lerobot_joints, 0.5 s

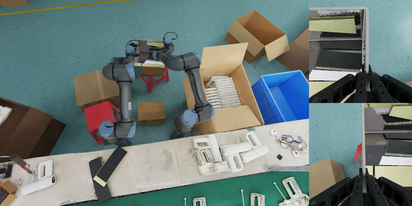R joints 83 -152 -66 -22 88 4, -873 -51 681, -48 11 -87, 21 98 0, 7. L joints 101 -151 -65 -32 81 22, -895 318 676, -39 9 -92, 24 97 0, 7. Camera 324 -2 2049, -40 6 -92, 14 99 0
{"right_j1.pos": 82.7, "right_j2.pos": -152.4, "right_j3.pos": -66.1, "right_j4.pos": -22.2, "right_j5.pos": 87.7, "right_j6.pos": 3.5, "right_grip.pos": 8, "left_j1.pos": 101.0, "left_j2.pos": -151.2, "left_j3.pos": -64.9, "left_j4.pos": -32.2, "left_j5.pos": 80.5, "left_j6.pos": 22.0, "left_grip.pos": 7}

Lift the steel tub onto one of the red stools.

{"right_j1.pos": 82.7, "right_j2.pos": -156.7, "right_j3.pos": -58.3, "right_j4.pos": -25.8, "right_j5.pos": 87.5, "right_j6.pos": 4.0, "right_grip.pos": 0, "left_j1.pos": 100.3, "left_j2.pos": -155.4, "left_j3.pos": -57.2, "left_j4.pos": -35.7, "left_j5.pos": 80.8, "left_j6.pos": 21.5, "left_grip.pos": 0}
